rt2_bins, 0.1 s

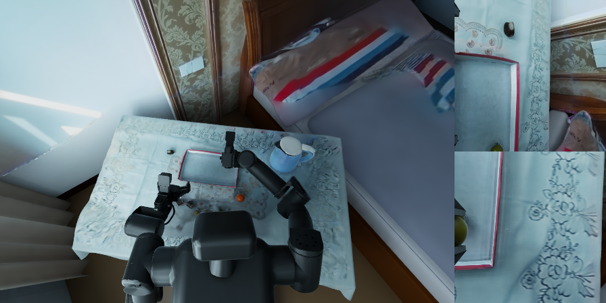R 500 -24 86, 34 -3 -94, -9 -100 0, 31. L 350 223 199, 78 -13 -62, -16 -99 1, 107. Camera 24 -17 1221, 42 0 -91, -1 -100 -1

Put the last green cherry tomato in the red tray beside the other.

0 132 126 111 127 127 126 207 128 128 128 128 128 128 0
